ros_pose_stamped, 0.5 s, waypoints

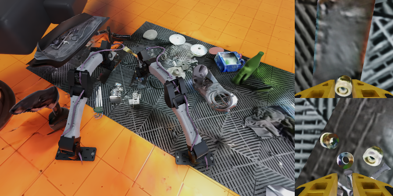R 542 0 24, 41 27 -87, 32 -94 -14, 16. L 601 228 26, 43 0 -90, -27 -95 -13, 18. Camera -173 -49 848, 54 0 -84, 3 -100 2
right_pose: {position: {x: 0.5415, y: 0.0002, z: 0.0245}, orientation: {x: -0.956, y: -0.144, z: -0.232, w: 0.109}}
right_gripper: {position: 0.0158}
left_pose: {position: {x: 0.6014, y: 0.2275, z: 0.0265}, orientation: {x: -0.964, y: 0.148, z: -0.219, w: 0.036}}
left_gripper: {position: 0.0180}

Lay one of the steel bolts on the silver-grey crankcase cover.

right_pose: {position: {x: 0.5403, y: -0.0016, z: 0.0121}, orientation: {x: -0.957, y: -0.147, z: -0.227, w: 0.102}}
right_gripper: {position: 0.0153}
left_pose: {position: {x: 0.6092, y: 0.2298, z: 0.0285}, orientation: {x: -0.959, y: 0.146, z: -0.240, w: 0.034}}
left_gripper: {position: 0.0106}
